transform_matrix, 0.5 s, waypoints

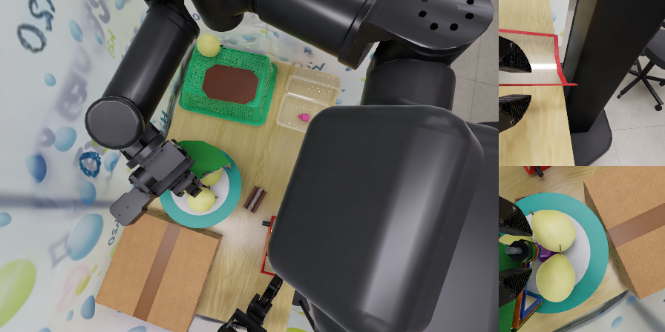R 327 -4 294, 2 3 -100, 86 -50 1, 40. L 5 220 76, -41 -60 -69, -1 76 -65, 27. Camera 156 19 973, 4 -15 -99, -97 -25 0
right matrix: 0.503 0.864 0.024 0.327 0.863 -0.504 0.028 -0.004 0.036 0.006 -0.999 0.294; gripper: 0.040
left matrix: -0.914 -0.011 -0.405 0.005 0.255 0.761 -0.597 0.220 0.315 -0.649 -0.693 0.076; gripper: 0.027

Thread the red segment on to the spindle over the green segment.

right matrix: 0.504 0.863 0.023 0.327 0.863 -0.504 0.029 -0.004 0.037 0.005 -0.999 0.294
left matrix: -0.911 -0.017 -0.412 -0.010 0.256 0.761 -0.596 0.204 0.324 -0.648 -0.689 0.056; gripper: 0.000
